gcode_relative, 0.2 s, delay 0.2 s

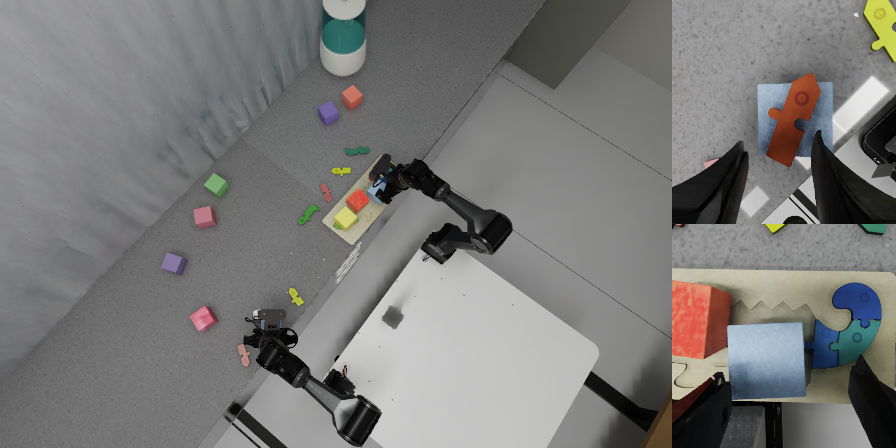R 251 -311 80, 35 -2 -93, 0 -100 2, 79. L 259 279 83, 37 -9 -93, -76 -61 -24, 43. Camera 80 183 1365, 17 -22 -96, -79 -61 0

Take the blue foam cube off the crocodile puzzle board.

T1 G91 G1 X-0.2 Y0.2 Z-0.4 A-0.1 B0.1 C-0.1 S78.2
T2 G91 G1 X0.4 Y-0.4 Z0.4 A-0.2 B0.3 C0.2 S42.8
